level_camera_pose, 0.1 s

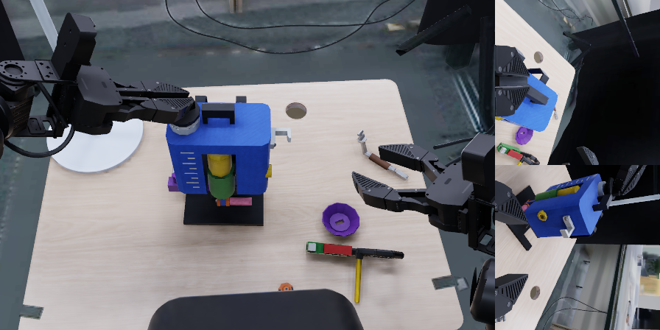R 194 665 420, -64 44 63, 70 0 71, 64. L -103 595 493, 75 53 41, 48 0 -88, 12. Camera 906, 0 84 54, 100 0 0
R549666355436544563570500571064 L474649373575553541548500412012

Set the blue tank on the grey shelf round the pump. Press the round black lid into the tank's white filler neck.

R549666355436544563570500571066 L474650373574553541549500413000
